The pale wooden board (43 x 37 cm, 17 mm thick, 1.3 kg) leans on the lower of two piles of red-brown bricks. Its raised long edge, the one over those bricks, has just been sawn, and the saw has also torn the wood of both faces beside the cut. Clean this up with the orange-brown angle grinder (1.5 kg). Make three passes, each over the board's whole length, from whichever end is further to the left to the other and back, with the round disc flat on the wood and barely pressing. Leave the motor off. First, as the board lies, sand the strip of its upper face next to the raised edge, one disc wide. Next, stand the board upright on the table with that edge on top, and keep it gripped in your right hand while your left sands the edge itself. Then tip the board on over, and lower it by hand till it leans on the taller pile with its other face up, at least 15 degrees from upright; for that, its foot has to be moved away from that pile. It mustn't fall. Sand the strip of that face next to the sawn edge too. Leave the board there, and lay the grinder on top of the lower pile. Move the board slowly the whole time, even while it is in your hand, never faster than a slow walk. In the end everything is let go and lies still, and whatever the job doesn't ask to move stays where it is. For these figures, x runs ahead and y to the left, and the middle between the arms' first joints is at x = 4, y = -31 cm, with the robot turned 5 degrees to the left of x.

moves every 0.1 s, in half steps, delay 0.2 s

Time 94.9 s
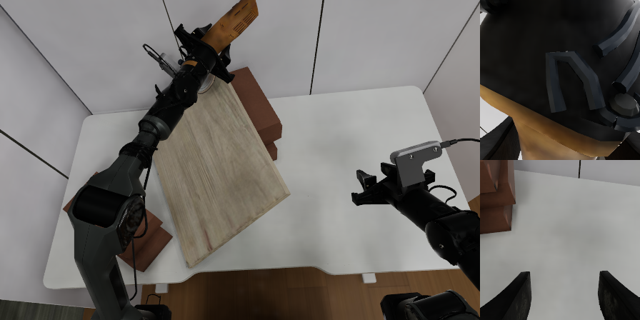C561 R558657323477561576596502527050 L478626402530516594436430532055

L494484500
L496488500
L496492502
L498496502
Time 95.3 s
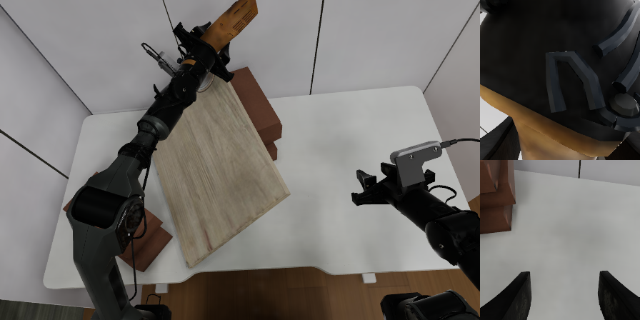C561 R558657323477561576596502527050 L478625402530515594436430531055

hold
hold
hold
hold
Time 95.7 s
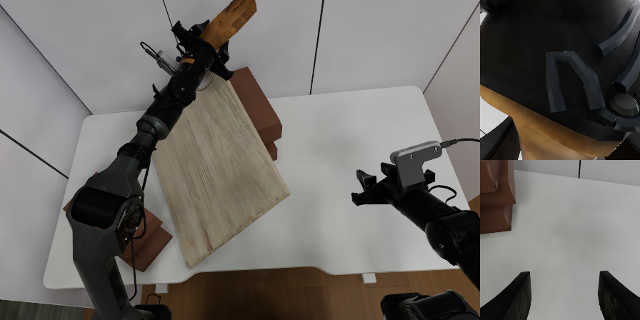C561 R558657323477561576596502527050 L478623402529513595436430530055

L481490485496504504490
L459476468492508506490
L462474464492508506490
L448482454490512510490
L442496447487514515490
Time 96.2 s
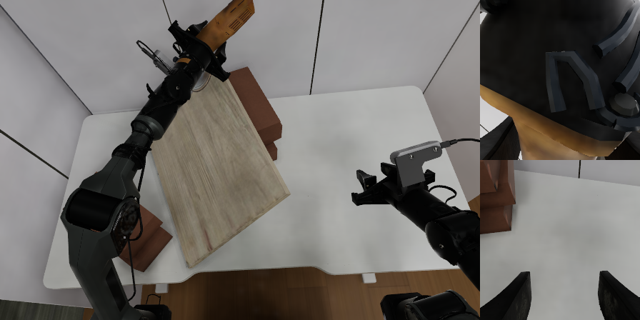C561 R558657323477561576596503527050 L475623400531517594438429533055

L452516448483518517490
L457542444479520519490
L461560440475524519490
L463570438475526519490
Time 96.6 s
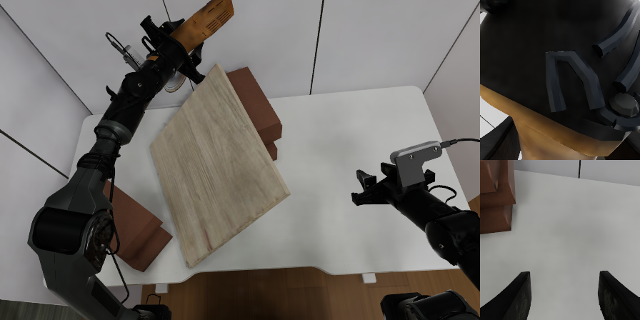C561 R558657323477561576596503527050 L463616393533520592445425536055

L467572434475528517490
L469570430477528515490
L471568429477528513490
L475566425477528511490
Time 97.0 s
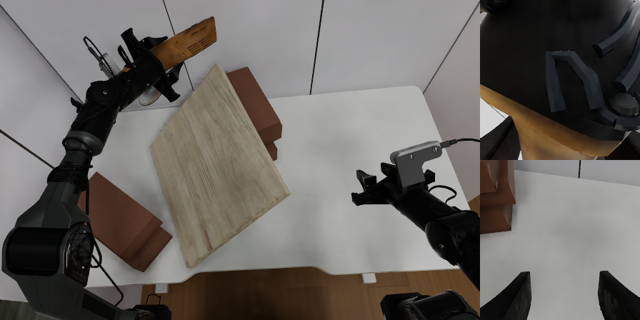C561 R558657323477561576596503527050 L452621384537531587458422546055

L475568425478528509490
L478570423478528507490
L480572421478530505490
L484574421478530503490
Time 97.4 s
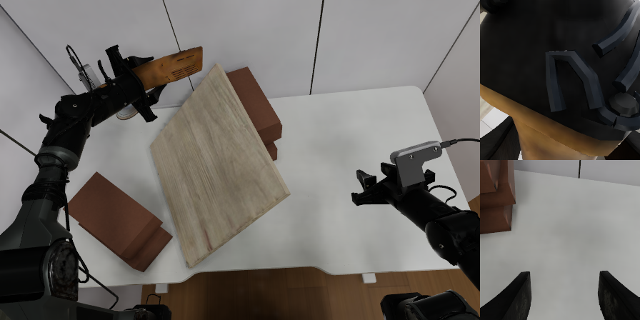C561 R558657323477561576596503527050 L443625373540540582473419553055

L486574419478530501490
L490574417478530499490
L492574416478530497490
L494574416478532495490
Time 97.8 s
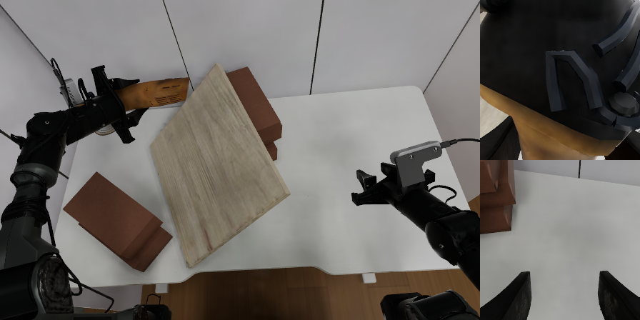C561 R558657323477561576596503527050 L433631362541548578487419557055

L496576414480532495490
L498576412480532493490
L502576410480532491490
L506576408480532489490
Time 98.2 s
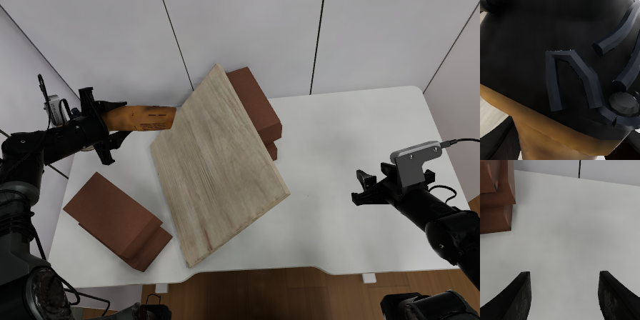C561 R558657323477561576596503527050 L424636351541554573499420560055

L510576406481532487490
L514574407481532483490
L514574409483532483490
L516574409485530483490
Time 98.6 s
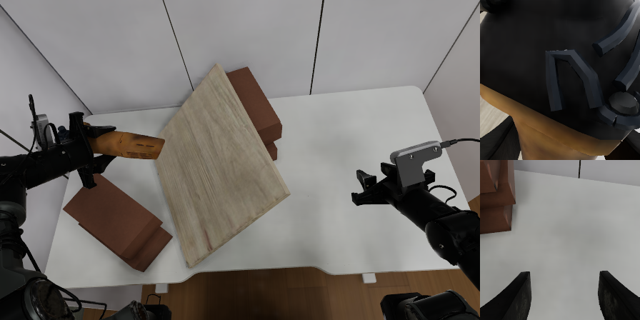C561 R558657323477561576596503527050 L416643339539561569513422561055

L518572411487530481490
L516570419489526485490
L515566429489524485490
L523562439491522484490
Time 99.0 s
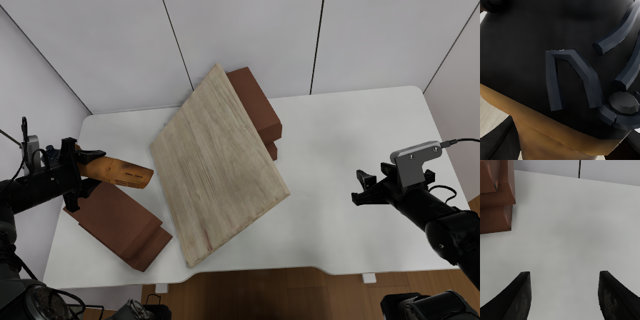C561 R558657323477561576596503527050 L408649329536566566524425562055

L536552454491520476490
L544552468491516472490
L547552476491514470490
L549554480491514468490
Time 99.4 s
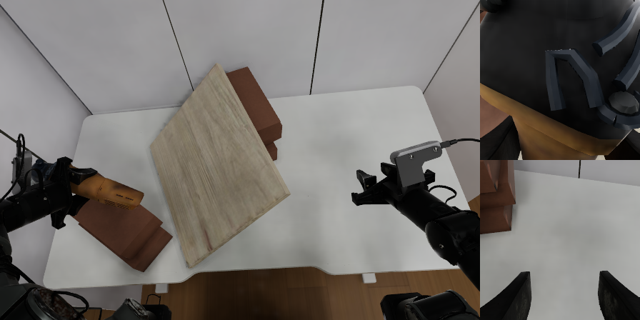C561 R558657323477561576596503527050 L400655321529571564537430561055

L549552482492512466490
L551550482492512466490
L555550485492512464490
L557552485492512462490
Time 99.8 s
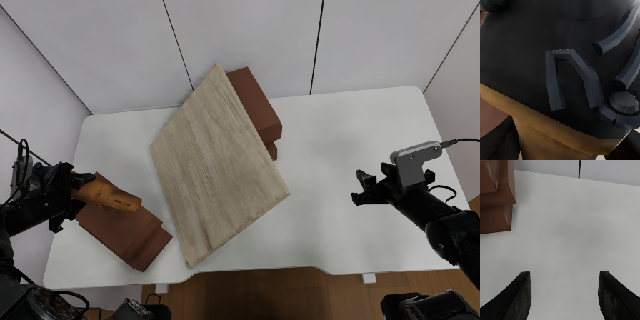C561 R558657323477561576596503527050 L398658319525572565542432560055

L557552485492512462490
L559550487492512460490
L561544489492512458490
L564540491492512456490
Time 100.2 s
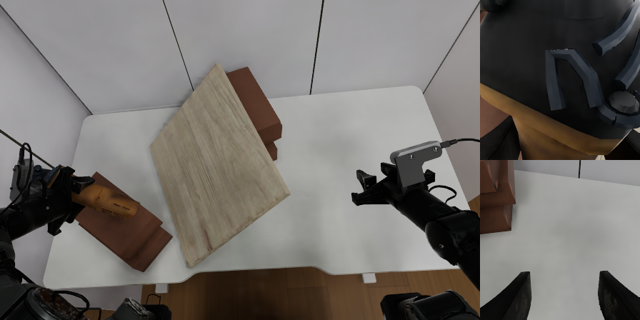C561 R558657323477561576596503527050 L396661318521573565545434560055

L568538491492512454490
L568536491492512454490
L568536491492510452490
L568536491490510451490
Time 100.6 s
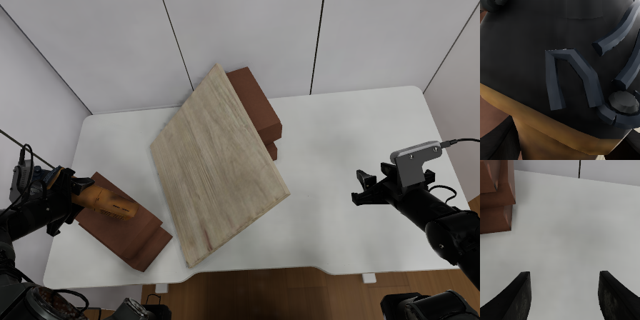C561 R558657323477561576596503527050 L395661318521573565546434559055

L564530491492510458490
L558516491494512466490
L549504490497512476490
L538496492499512482490
